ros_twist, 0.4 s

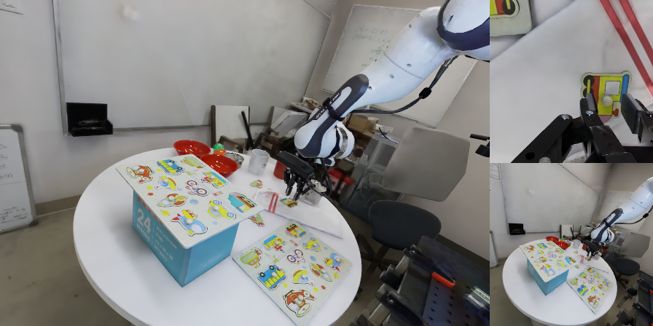R 579 -249 43, 2 -2 -100, 100 -8 2, 31. Camera 254 499 485, 56 -72 -42, -69 -68 24

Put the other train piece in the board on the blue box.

twist: {linear: {x: 0.000, y: 0.001, z: -0.029}, angular: {x: 0.02, y: -0.01, z: -0.07}}
gripper: {position: 0.030}
